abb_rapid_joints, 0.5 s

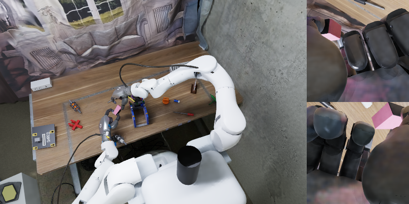R joints 45 -23 -117 -109 23 -35 7, 509 135 184, -8 6 -100, -94 -35 5, 52, tips -55 -135 234, -54 -199 233, -8 -128 156, 13 -124 144, 20 -139 139. L joints 79 53 21 -123 -5 10 35, 485 170 141, 50 -72 -47, 81 59 -3, 23, tips -51 156 224, -52 189 225, -16 144 139, 0 148 130, 17 150 127. Camera -195 170 1238, 52 -19 -83, -34 -94 0
T_ROB_R: MoveAbsJ [45.3,-23.1,-116.9,-109.4,23.1,-34.7,7.4], vmax, fine, tool0;
T_ROB_R: g_MoveTo 52.4;
T_ROB_R: Set_thumb [-54.7,-134.5,233.7];
T_ROB_R: Set_index [-53.7,-199.0,233.4];
T_ROB_R: Set_middle [-8.1,-128.0,156.0];
T_ROB_R: Set_ring [12.7,-124.2,144.1];
T_ROB_R: Set_little [20.2,-139.3,139.1];
T_ROB_L: MoveAbsJ [79.5,53.2,20.7,-122.6,-4.6,9.6,35.2], vmax, fine, tool0;
T_ROB_L: g_MoveTo 23.4;
T_ROB_L: Set_thumb [-51.1,155.6,223.6];
T_ROB_L: Set_index [-52.2,189.4,225.0];
T_ROB_L: Set_middle [-16.4,143.7,138.7];
T_ROB_L: Set_ring [0.4,147.9,129.8];
T_ROB_L: Set_little [17.3,150.3,126.6];

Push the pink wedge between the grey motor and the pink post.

T_ROB_R: MoveAbsJ [43.3,-22.2,-117.5,-107.9,22.5,-34.9,6.1], vmax, fine, tool0;
T_ROB_R: g_MoveTo 53.8;
T_ROB_R: Set_thumb [-54.6,-134.7,233.7];
T_ROB_L: g_MoveTo 0.0;
